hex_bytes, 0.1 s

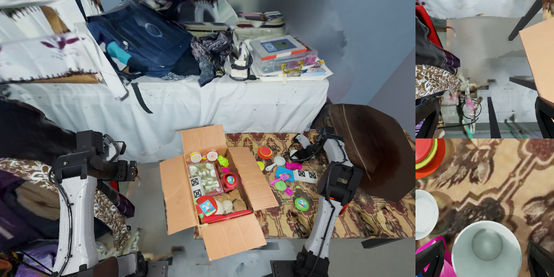R 487 839 599, -35 86 39, 77 2 64, 84. L -314 588 341, 0 89 45, 100 0 0, 98. Camera 882, 0 76 65, 100 0 0

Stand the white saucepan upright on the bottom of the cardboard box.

8077F980E8097FF8052DE800800800800800800000
